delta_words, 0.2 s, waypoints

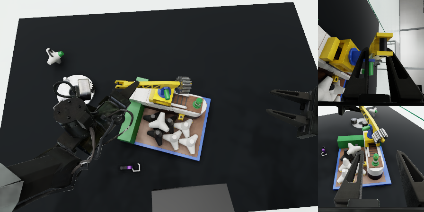R 256 407 138, -92 11 37, 37 -2 93, 39. L -65 468 202, 53 26 81, 36 -93 6, 20. Camera 677, 0 95 30, 100 0 0

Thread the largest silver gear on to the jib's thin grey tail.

R right 0 open 1 L right 6 down 6 near 2 tipnear 1 cw 1 close 20
